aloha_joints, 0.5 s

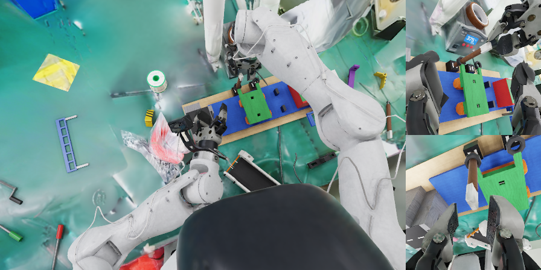R joints -2 -69 9 -48 -11 45 88, 553 -202 180, -1 1 -100, -30 -95 0, 31. L joints 56 -72 -18 -105 -5 42 34, 439 -73 223, 90 -39 -21, -13 -68 72, 70. Camera 193 25 1044, 21 -5 -98, -25 -97 0
[0.970, -1.264, -0.310, -1.840, -0.080, 0.737, 0.596, 0.58, -0.039, -1.202, 0.165, -0.836, -0.185, 0.785, 1.529, 0.26]

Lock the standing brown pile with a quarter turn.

[0.970, -1.264, -0.310, -1.840, -0.080, 0.737, 0.596, 0.58, -0.096, -1.194, 0.180, -0.856, -0.181, 0.763, 1.457, 0.26]
